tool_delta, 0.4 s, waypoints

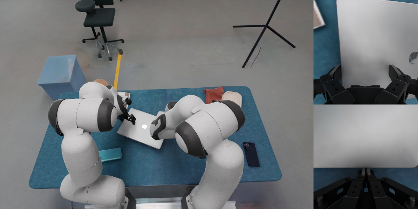R 45 1109 536, -7 100 3, 38 0 93, 1. L -217 1112 622, 24 96 -10, 90 -26 -36, 85. Camera 1164, -2 82 57, 100 2 0

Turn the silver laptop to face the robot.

R522547501503502465499 L470518504498510466500
